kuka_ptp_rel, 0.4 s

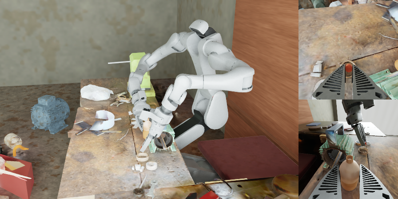R joints -36 -54 -64 -120 38 -21 30, 366 138 77, 3 88 -48, 100 -3 1, 60. L joints 84 85 -11 -116 -77 62 -13, 459 323 65, 35 -29 -89, -51 -85 8, 20. Camera 923 1685 844, -32 -88 -34, -94 34 0

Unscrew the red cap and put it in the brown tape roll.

R: PTP_REL {A1 -0.65, A2 0.28, A3 -0.40, A4 0.76, A5 -0.60, A6 0.74, A7 -0.43}
R: GRIP(20.0)
L: PTP_REL {A1 -3.47, A2 -5.30, A3 3.48, A4 -0.58, A5 5.62, A6 2.24, A7 -0.92}
L: GRIP(13.9)
